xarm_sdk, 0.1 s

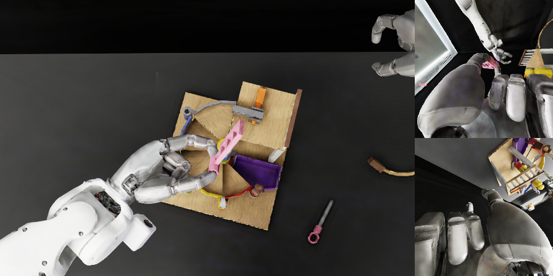R 582 -269 250, 2 26 -97, -100 6 0, 39, tips -52 -70 198, -48 -118 197, -26 -77 96, -8 -80 90, 10 -86 79. L 361 28 316, -7 -99 12, 84 -12 -54, 27, tips -47 78 193, -46 114 194, -25 79 99, -6 81 93, 14 87 84. Camera 260 33 1030, 20 0 -98, 2 -100 0
right.set_servo_cartesian([582.5, -269.2, 249.8, -180.0, 14.8, -93.3])
right.set_gripper_position(344)
right.move_thumb(-51.6, -70.4, 197.5)
right.move_index(-48.2, -118.2, 197.5)
right.move_middle(-26.4, -77.1, 95.7)
right.move_ring(-8.2, -80.0, 90.3)
right.move_little(10.0, -86.2, 79.2)
left.set_servo_cartesian([360.6, 27.9, 315.8, -77.6, 56.8, -173.5])
left.set_gripper_position(238)
left.move_thumb(-47.0, 77.8, 193.3)
left.move_index(-46.0, 114.2, 194.3)
left.move_middle(-24.8, 79.5, 98.5)
left.move_ring(-5.6, 81.1, 93.1)
left.move_little(13.8, 86.8, 83.6)

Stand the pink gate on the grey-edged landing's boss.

right.set_servo_cartesian([580.1, -243.5, 263.8, -177.4, 14.4, -87.7])
right.set_gripper_position(357)
right.move_thumb(-51.6, -70.7, 197.5)
right.move_index(-48.2, -118.1, 197.5)
right.move_ring(-8.3, -80.1, 90.2)
right.move_little(9.9, -86.3, 79.0)
left.set_gripper_position(0)
left.move_thumb(-47.2, 77.4, 193.4)
left.move_middle(-24.8, 79.4, 98.6)
